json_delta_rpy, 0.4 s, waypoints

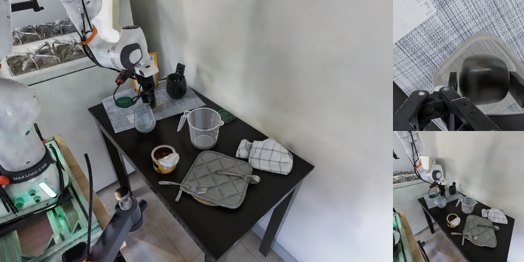R 513 204 35, 8 -7 -99, 70 72 0, 55. Camera 86 -670 691, 47 59 -66, 78 -63 -1

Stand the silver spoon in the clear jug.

{"arm": {"position": {"x": -0.5, "y": -0.4, "z": 40.1}, "rotation": {"roll": -0.1, "pitch": 0.0, "yaw": -0.8}, "grip": 0.81}}
